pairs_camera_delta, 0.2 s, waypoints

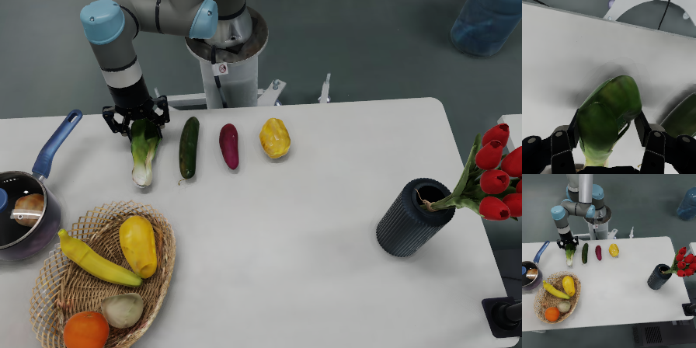R -271 -89 983, 6 65 75, 97 -22 11, 65. Camera 858, 1 -47 -88

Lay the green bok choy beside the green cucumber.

rotation rx=+0.0 ry=+0.0 rz=+0.0 grip=+23
